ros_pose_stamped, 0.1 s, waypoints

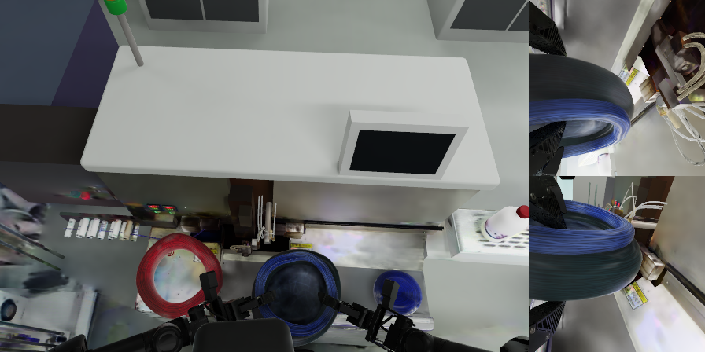R 272 -213 178, 51 69 -51, -5 -56 -82, 89. L 283 -57 174, 41 -75 -53, -2 -58 81, 86. Camera 75 -40 1342, 47 -1 -88, -2 -100 -1
right_pose: {position: {x: 0.2722, y: -0.2129, z: 0.1785}, orientation: {x: -0.856, y: 0.147, z: -0.224, w: 0.443}}
right_gripper: {position: 0.0889}
left_pose: {position: {x: 0.2828, y: -0.0569, z: 0.1743}, orientation: {x: 0.869, y: 0.088, z: 0.189, w: 0.448}}
left_gripper: {position: 0.0857}

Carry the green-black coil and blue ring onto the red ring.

right_pose: {position: {x: 0.2526, y: -0.1870, z: 0.1953}, orientation: {x: -0.856, y: 0.149, z: -0.220, w: 0.443}}
right_gripper: {position: 0.0477}
left_pose: {position: {x: 0.2648, y: -0.0324, z: 0.1921}, orientation: {x: 0.875, y: 0.098, z: 0.167, w: 0.443}}
left_gripper: {position: 0.0447}
